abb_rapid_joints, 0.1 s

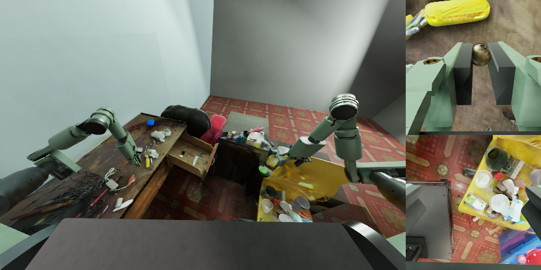R joints 133 -50 -86 -114 73 142 50, 436 -443 105, 3 1 -100, 0 -100 -1, 75. L joints 41 55 -51 -117 -71 113 1, 473 381 55, -1 0 -100, -97 -23 1, 13. Torso joints 597. Base. Camera 103 -3 630, 73 1 -69, 1 -100 0
T_ROB_R: MoveAbsJ [132.8,-50.3,-85.6,-113.6,73.4,142.1,49.9], vmax, fine, tool0;
T_ROB_R: g_MoveTo 75.4;
T_ROB_L: MoveAbsJ [41.2,55.2,-50.6,-116.7,-70.7,113.1,0.9], vmax, fine, tool0;
T_ROB_L: g_MoveTo 12.7;
Set_torso [597.0];
Set_base [0.0,0.0,0.0];

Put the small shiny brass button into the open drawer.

T_ROB_L: MoveAbsJ [41.2,55.5,-51.4,-116.8,-70.6,113.9,0.8], vmax, fine, tool0;
T_ROB_L: g_MoveTo 7.6;
